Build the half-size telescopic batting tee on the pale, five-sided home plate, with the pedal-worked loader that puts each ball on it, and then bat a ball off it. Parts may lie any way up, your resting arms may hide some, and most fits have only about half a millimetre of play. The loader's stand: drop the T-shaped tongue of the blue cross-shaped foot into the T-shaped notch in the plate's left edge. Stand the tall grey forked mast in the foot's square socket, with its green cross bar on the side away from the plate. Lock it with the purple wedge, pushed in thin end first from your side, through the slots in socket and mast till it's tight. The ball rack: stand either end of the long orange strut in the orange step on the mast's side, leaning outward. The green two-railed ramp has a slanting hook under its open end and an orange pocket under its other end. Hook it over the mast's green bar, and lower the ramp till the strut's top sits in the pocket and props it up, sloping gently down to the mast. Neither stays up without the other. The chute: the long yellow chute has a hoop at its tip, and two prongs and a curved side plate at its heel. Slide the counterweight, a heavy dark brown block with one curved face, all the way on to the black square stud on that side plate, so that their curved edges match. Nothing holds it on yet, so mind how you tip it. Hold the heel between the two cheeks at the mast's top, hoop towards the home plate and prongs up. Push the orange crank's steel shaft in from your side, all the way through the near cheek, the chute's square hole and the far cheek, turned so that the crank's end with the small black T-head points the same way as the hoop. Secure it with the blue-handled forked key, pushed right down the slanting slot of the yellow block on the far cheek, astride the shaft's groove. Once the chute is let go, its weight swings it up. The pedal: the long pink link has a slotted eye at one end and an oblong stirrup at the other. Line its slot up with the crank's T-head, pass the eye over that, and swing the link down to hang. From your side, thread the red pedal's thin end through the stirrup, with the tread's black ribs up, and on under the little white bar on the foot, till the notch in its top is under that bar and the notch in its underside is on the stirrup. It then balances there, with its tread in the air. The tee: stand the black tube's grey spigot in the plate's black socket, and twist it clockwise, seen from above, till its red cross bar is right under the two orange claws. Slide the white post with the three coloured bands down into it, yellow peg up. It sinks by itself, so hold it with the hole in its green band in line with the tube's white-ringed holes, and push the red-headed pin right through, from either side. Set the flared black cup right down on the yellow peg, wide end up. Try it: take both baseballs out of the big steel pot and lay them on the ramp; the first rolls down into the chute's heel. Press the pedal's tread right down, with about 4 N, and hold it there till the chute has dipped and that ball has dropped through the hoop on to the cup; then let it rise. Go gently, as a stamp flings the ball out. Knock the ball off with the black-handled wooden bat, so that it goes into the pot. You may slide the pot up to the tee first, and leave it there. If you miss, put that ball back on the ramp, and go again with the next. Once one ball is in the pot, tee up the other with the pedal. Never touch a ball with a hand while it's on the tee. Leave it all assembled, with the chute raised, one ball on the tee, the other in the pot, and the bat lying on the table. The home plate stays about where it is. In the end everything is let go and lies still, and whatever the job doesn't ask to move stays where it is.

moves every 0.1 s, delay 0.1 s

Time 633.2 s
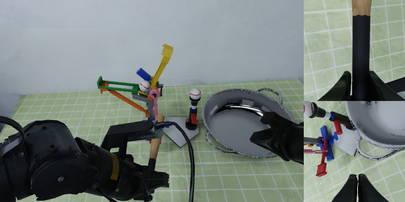C545 R548589307465571562570563467000 L492598287537591520593465485015

R521490490502504498500 L521499514
R525488485500504496500 L518499520
R529485483499505495500 L518499524
R524485483498503495500 L514499533
R518488484497502495500 L511500539
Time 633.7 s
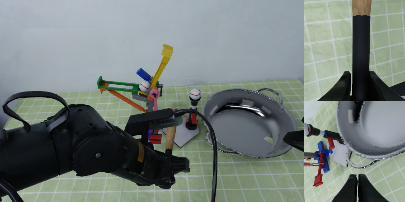C545 R562582301474569568568563463000 L501597293540590519592463485015

R510493489498500496500 L507501530
R504497495 L504501527
L502502525
R500499502 L501501521
R499499502 L500502519
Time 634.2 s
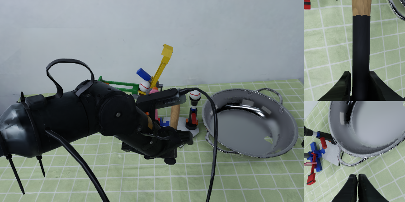C545 R566580297477571566571559461000 L504597305541589520591462485015

R499499502 L500502517
R499499502 L500502516
R500499502 L500502514
R500499502 L500502512
R500499502 L500502510
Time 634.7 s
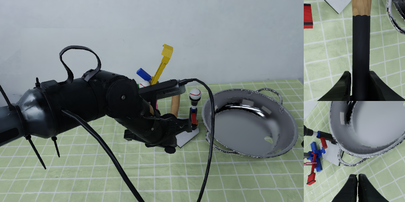C545 R565580297477571566571559461000 L505597312541589519591462485015

R500499502 L500502510
L500501510
L500501509
L499502506
L499502503
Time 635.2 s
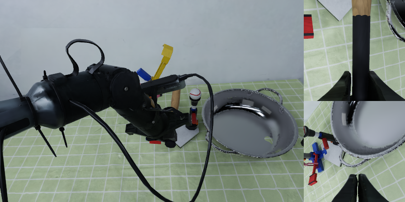C545 R565579298477570567570560461000 L505597315541589519591462485015

L499502502
L499502502
L499502502
L499502501
hold
hold
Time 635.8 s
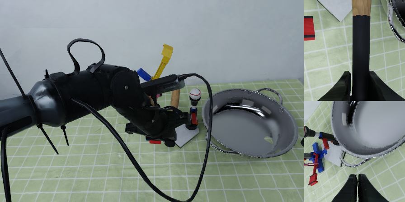C545 R565579298477570567570560461000 L505597316540589519591462485015

hold
L497500501
L494499502
L494499501
L494498500
L493497500
